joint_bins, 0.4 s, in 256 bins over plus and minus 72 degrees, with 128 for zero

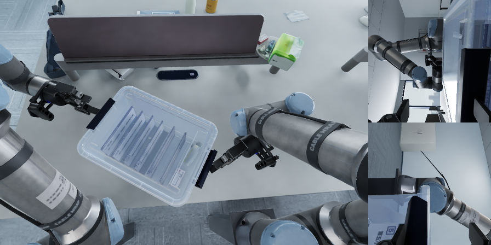R joints -81 -102 -131 -126 160 -269, 210 -149 185, -49 87 0, 0 0 100, 79. L joints -60 -123 -93 -144 54 -90, 432 218 207, -40 -91 0, 0 0 -100, 80. Camera 107 -30 757, 41 -7 -91, -7 -100 4

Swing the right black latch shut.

131 130 130 124 131 128 232 130 122 131 132 130 128 184
